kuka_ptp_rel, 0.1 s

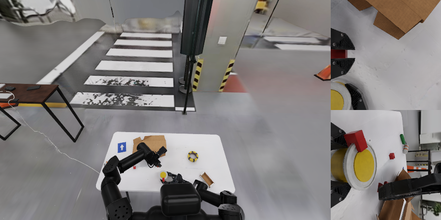R joints -29 -31 82 -71 -35 -23 8, 378 69 19, 39 87 -31, 91 -41 0, 58. L joints -65 36 -77 -89 81 68 15, 464 107 69, 18 -21 -96, -73 -69 1, 18. Camera -52 58 1299, 70 1 -71, 3 -100 2

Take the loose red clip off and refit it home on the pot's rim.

R: GRIP(44.7)
L: PTP_REL {A1 0.00, A2 -1.13, A3 0.38, A4 -0.49, A5 1.24, A6 0.67, A7 1.53}
L: GRIP(4.0)
